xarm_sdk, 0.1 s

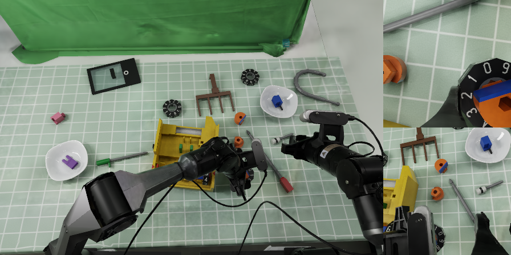R 265 -263 238, 60 10 -79, 2 -99 -11, 29. L 236 -151 63, 8 -39 -92, -99 -16 -1, 64. Camera -1 -1 860, 44 0 -90, 0 -100 0
right.set_servo_cartesian([265.2, -263.3, 238.4, -171.9, -36.7, -3.6])
right.set_gripper_position(250)
left.set_servo_cartesian([235.5, -151.0, 62.6, -179.1, -23.5, -81.1])
left.set_gripper_position(543)

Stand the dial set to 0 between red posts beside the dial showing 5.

right.set_servo_cartesian([265.7, -223.8, 259.9, -164.6, -34.3, -4.6])
right.set_gripper_position(253)
left.set_servo_cartesian([245.7, -127.6, 103.0, -176.6, -30.3, -83.4])
left.set_gripper_position(199)
